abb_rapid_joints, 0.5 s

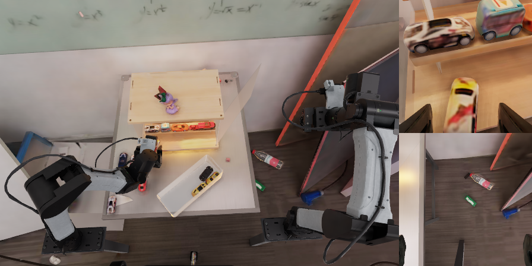R joints -12 77 98 -84 -6 -10, 275 -433 321, 48 0 -88, -1 -100 0, 98. L joints -51 110 41 31 -34 -22, 339 119 45, 85 -17 -50, -20 -98 -2, 55. Camera -93 -42 956, 47 -3 -88, -5 -100 1
T_ROB_R: MoveAbsJ [-12.1,76.8,98.3,-83.7,-5.7,-10.2], vmax, fine, tool0;
T_ROB_R: g_MoveTo 98.0;
T_ROB_L: MoveAbsJ [-51.1,109.6,41.0,31.3,-33.8,-21.6], vmax, fine, tool0;
T_ROB_L: g_MoveTo 55.1;

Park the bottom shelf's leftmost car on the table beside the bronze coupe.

T_ROB_R: g_MoveTo 98.2;
T_ROB_L: MoveAbsJ [-51.0,111.6,41.4,30.7,-33.4,-21.2], vmax, fine, tool0;
T_ROB_L: g_MoveTo 56.2;
